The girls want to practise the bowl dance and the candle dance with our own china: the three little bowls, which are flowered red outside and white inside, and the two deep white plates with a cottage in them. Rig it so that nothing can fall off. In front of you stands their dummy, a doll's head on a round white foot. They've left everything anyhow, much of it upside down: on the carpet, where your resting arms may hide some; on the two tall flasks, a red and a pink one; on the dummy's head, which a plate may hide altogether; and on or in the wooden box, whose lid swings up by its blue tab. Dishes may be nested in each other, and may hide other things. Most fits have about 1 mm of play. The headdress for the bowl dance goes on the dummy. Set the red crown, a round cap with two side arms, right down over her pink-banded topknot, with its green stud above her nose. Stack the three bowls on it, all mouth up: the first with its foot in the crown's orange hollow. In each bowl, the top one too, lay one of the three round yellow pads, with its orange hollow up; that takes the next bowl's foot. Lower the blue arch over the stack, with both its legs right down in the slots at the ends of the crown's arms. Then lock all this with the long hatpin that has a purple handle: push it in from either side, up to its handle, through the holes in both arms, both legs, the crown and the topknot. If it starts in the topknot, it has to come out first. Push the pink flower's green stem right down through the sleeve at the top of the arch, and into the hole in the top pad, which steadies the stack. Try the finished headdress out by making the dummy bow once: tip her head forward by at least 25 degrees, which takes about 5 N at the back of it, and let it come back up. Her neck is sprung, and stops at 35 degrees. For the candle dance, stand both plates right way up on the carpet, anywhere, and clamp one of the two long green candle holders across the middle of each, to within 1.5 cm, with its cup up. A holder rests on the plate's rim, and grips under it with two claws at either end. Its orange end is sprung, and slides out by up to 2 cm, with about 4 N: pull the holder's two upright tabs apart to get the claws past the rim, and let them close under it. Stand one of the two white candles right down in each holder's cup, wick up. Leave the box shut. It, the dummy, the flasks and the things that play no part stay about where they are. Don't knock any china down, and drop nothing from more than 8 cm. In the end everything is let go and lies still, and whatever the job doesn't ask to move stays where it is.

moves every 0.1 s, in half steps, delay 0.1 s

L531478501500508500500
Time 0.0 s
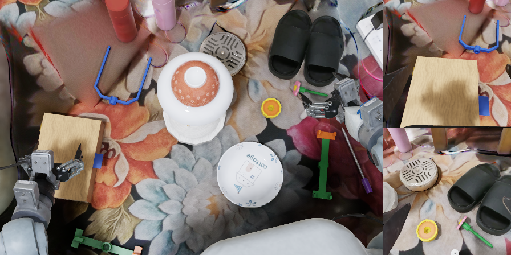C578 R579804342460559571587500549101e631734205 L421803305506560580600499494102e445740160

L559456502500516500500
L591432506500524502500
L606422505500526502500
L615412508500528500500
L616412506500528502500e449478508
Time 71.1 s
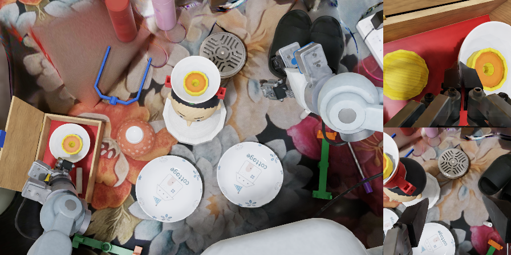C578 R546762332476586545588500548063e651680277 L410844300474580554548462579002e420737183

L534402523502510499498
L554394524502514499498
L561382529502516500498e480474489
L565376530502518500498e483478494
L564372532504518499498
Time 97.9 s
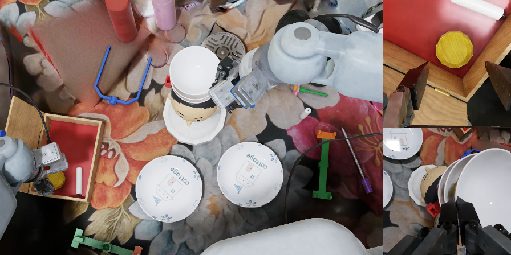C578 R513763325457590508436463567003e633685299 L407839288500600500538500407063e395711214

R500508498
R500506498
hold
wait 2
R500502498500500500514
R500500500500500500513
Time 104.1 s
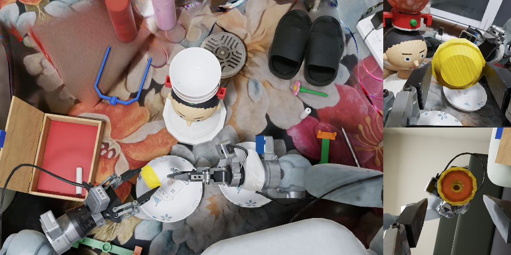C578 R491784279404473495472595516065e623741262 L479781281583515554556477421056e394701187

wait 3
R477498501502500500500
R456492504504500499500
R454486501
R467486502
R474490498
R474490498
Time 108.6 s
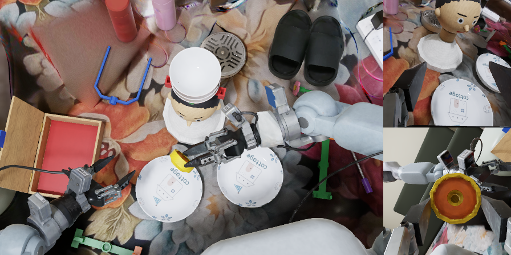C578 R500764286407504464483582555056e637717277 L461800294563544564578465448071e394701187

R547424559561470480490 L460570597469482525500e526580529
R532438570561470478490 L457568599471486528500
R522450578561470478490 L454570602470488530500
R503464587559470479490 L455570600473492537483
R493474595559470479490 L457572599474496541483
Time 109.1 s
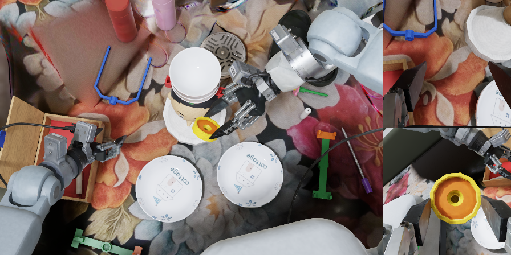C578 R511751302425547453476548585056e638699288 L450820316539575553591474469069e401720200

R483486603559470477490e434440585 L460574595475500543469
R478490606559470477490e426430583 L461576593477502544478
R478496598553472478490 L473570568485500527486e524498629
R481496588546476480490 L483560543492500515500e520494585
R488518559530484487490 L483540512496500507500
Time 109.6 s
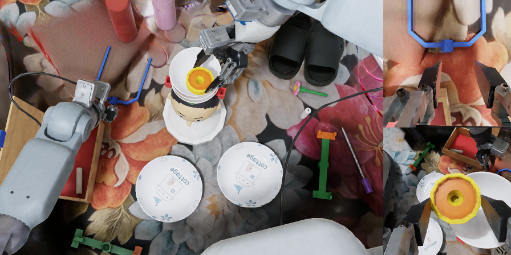C578 R507749327450581469457508590056e623687306 L444838337514592538596498471036e410730229

R492538531516492494490 L493514502
R501534513505498497490e492488506 L493500502
R500512502e497486503 L496498501e494490509
R501500504 L496500501e494490507
L494500501
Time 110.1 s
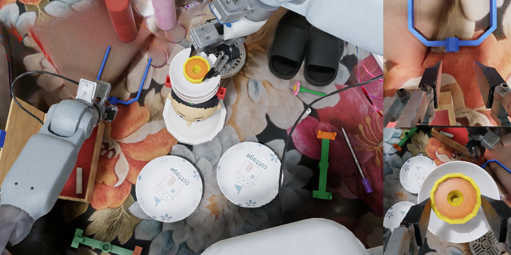C578 R506754333456586475453501588056e618683310 L443842338512592537596499471036e411730233

hold
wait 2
R498524501
R498550501
R500556498
R500546498
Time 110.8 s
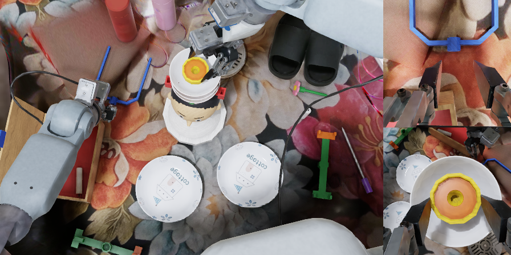C578 R506760333455586476453500588056e617685310 L443842338512592537596499471036e411729234

R500530500
R500524498
R500514500
R500506500
hold
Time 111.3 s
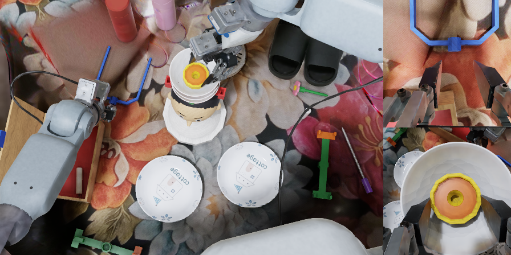C578 R506766333455586475453501588056e617687310 L443842338512592537596499471036e411729234

hold
hold
R498500500500500502514
R500500500500500500508
R511478507500500500506
R521454513
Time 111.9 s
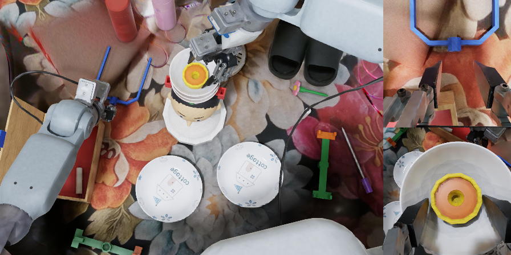C578 R506766333455586475452501588063e617687309 L443842338512592537596499471036e411729234

R526442519
R523444516
R513468507
R501488502e502484500
Re500488502
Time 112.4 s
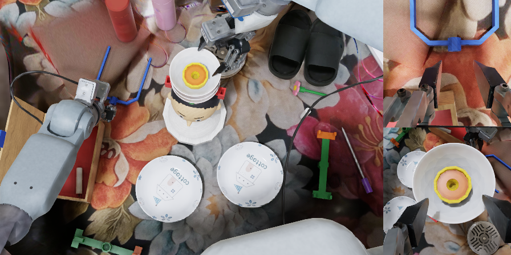C578 R511756336455586475453501588063e620682308 L443842338512592537596499471036e411729234

hold
hold
hold
L502524511
L503548521500498502500
L505558520
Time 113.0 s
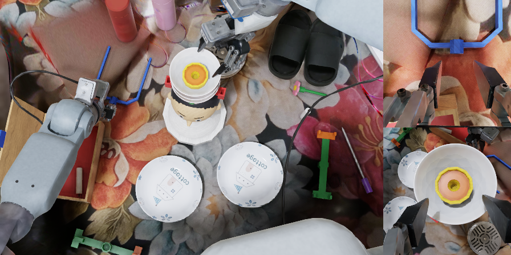C578 R511756336455586475453501588063e620681308 L443844340511592537596500471036e412730236

L504554517
L497540512e520500536
L498530508e511494530
L497514505
L502506500
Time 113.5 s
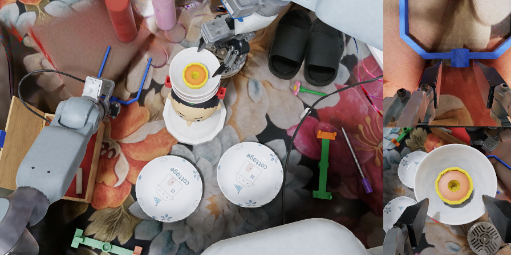C578 R511756336455586475453501588063e620681308 L443854343510592537596500472036e419732243

L504502499500500500464
L506500499500500498464
L506500499500500498476
L507502498499500498481
L505502497498500500481
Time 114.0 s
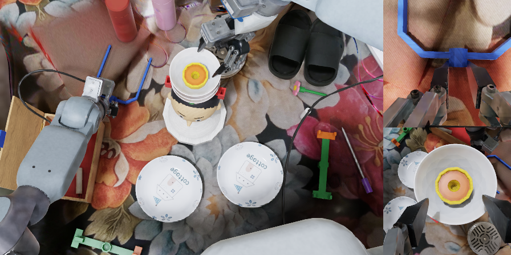C578 R511756336455586475453501588063e620681308 L443854344510592537596500472020e419732244

L504502499500500500481
L504500499
L507500498
L506502499
L502502499
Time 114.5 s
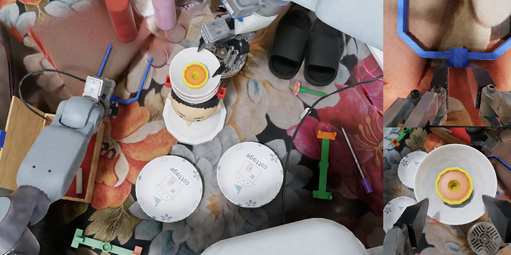C578 R511756336455586475453501588063e621681308 L444854344510592537596501472020e419732243

hold
L505502497
L505502497
L505502497
L504502499
L504502499
hold
L502502499
L502502499
L504500499
L504500499
L502502499
L502502499
hold
L504500499
L504500499
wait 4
R517474504499504504500 L501470496500504498490
R533450508500508510500 L501436494503506497490
R545478501499524529507 L498404491515514491490
R549520483497536545507 L503386488526524486490
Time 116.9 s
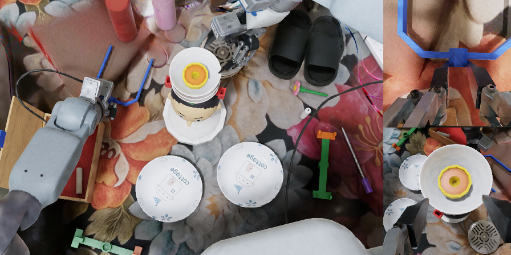C578 R514750338447582478458497591064e627681303 L444847342514591538595499469020e413728239

R562556464491540547511 L502374476530532485490
R555552460492540550507 L506372467531534483490
R556552464492540550510 L509368465531534481490
R559556463491540547507 L505370464531534483490
R558558465491540547510 L504370466530536487490
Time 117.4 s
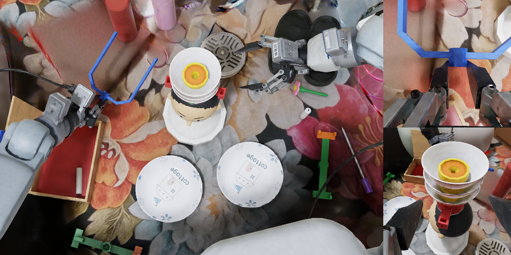C578 R527759333412548502497490599077e652686275 L444814336540574554582497443020e396711221

R558560465491538545507 L506368468531538489490
R550554471491530535508 L509366473535540498490
R542544479494524525505 L511366474536542505490
R523524491497514512500 L525366473538548513490e490456458
R508518494e502514490 L527368476540550520490e493462463
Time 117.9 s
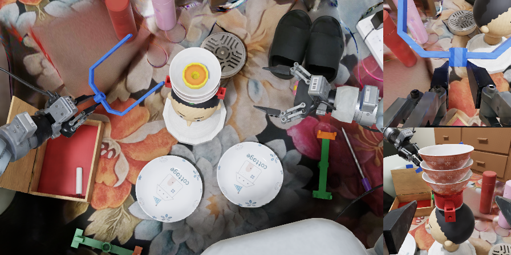C578 R538769327405517526526498597088e655688266 L448782327563557553555515418020e389695208

Re502510490 L534376478541548526490
L536390478541546535490
R500504498 L544396482540546539490
L545404484539544541490
L547408485541544543490
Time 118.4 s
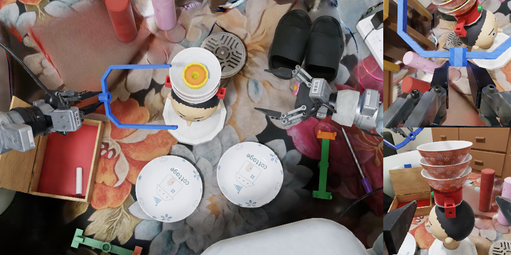C578 R538770327405517527527499596089e656690265 L457755320567560544507554416020e388686201

L545412484540542545490
L548414487540540545490
L551418492540540545490
L554424497542538547490
Re502508490 L559428504544536548490
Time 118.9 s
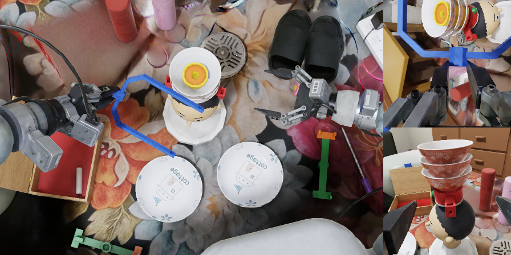C578 R538770326405517527527499596089e656690265 L468736317555570545453570446020e387683202

Re503510488 L564436509544532548490
L567442514546530548490
L573448520546528546490e510550579
L574452524548524547490e518558595
L577460531549522545490
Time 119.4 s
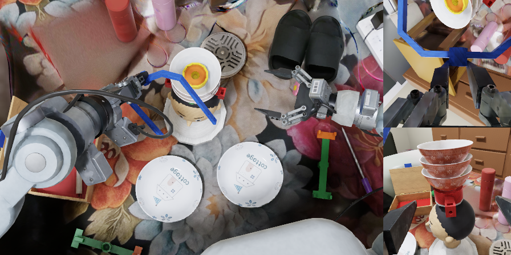C578 R538770326405517527527499596089e656691263 L482722321536570562415552490020e389690217

L581470532549520545490
L582478536549518545490
L584484537547518544490
L567492531537514536490
L552496523528512528490
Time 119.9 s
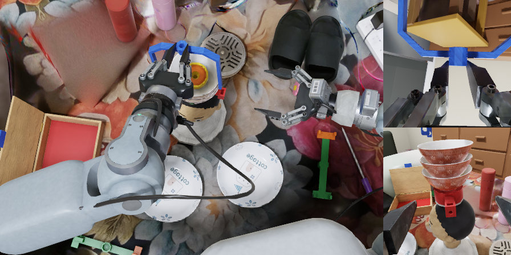C578 R538770326405517527527499596089e656691263 L501715332522548585402511519020e399703243

Re502508492 L523500514515506516490
Re502508492 L508506502
hold
hold
hold
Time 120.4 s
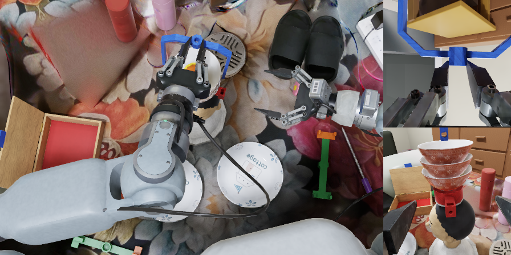C578 R538770326405517527527499596089e656692262 L506715334521542588403500523020e403706249

L500512502500498498490
L501526502499498496490
L502542500
L498548501
L496566499
L497580497
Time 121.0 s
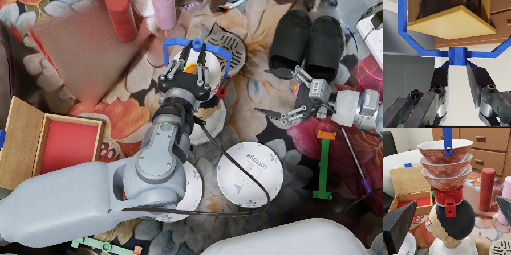C578 R538770326405517527527499596089e656692262 L506722335521540589403502523020e403709246

L497588497
L496586499
L496572499
L497560497
L496532499e504516484
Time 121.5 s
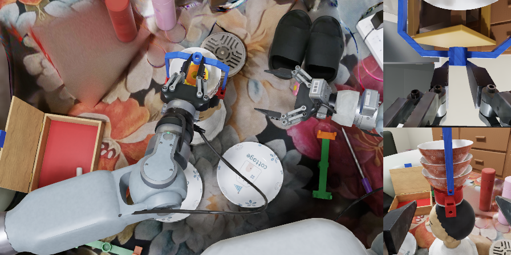C578 R538770326405517527527499596089e656692262 L506740335522541589403502523020e403714241

L496516499e502512490
hold
hold
hold
L496502499
L496506499502500499490
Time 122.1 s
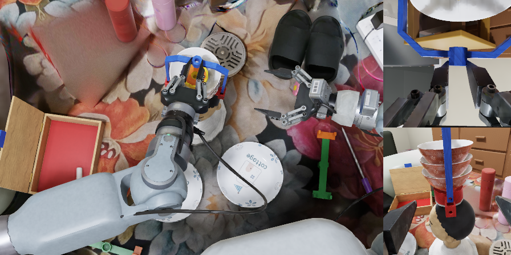C578 R538770326405517527527499596089e656692262 L506743334521542588403502522020e403716239

L499510498
L499516498
L499514498
L499514498
L499518498
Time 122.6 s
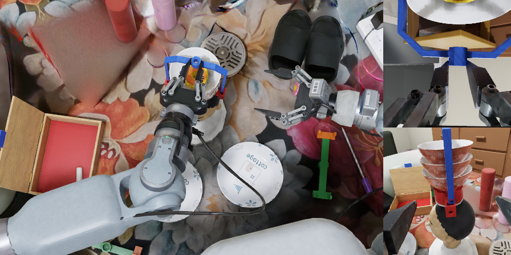C578 R538770326405517527527499596089e656692262 L506744334522540589403503523020e403716238

L499524498
L499528496
L499534494
L500500500500500500490
L500500500
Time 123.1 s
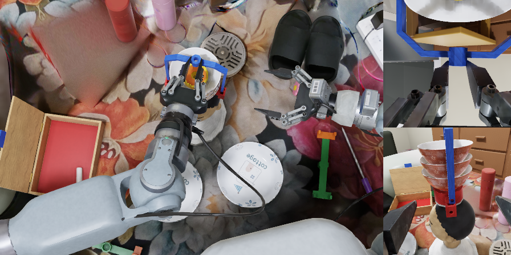C578 R538770326405517527527499596089e656692262 L506744335522537590403503522020e403716237

hold
L500504498
L500504498
L499500498
L499494496500500500490
L500494492502498499490
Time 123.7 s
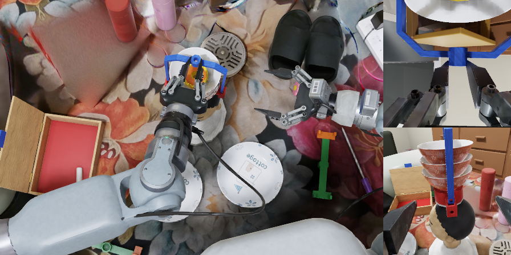C578 R538770326405517527527499596089e656692262 L506744335522538590403503522020e403716237

L498494489504494499490
L502498490
L505498495
L502500499
L502504500
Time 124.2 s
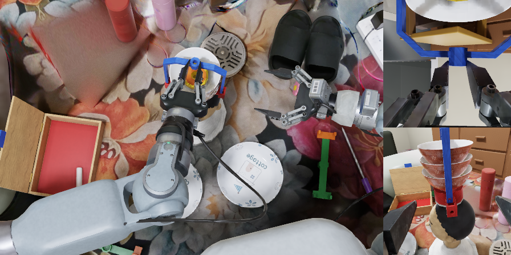C578 R538770326405517527527499596089e656692262 L505744334519537591402502520020e403717237

L502508499
L502508500
L502510499
L500512498
L500516498
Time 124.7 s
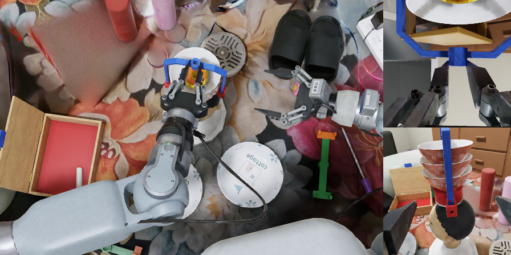C578 R538770326405517527527499596089e656692262 L505745334520536591402503520020e404718237

L500518500
L500512500
L500510500
L500512500
L500514500
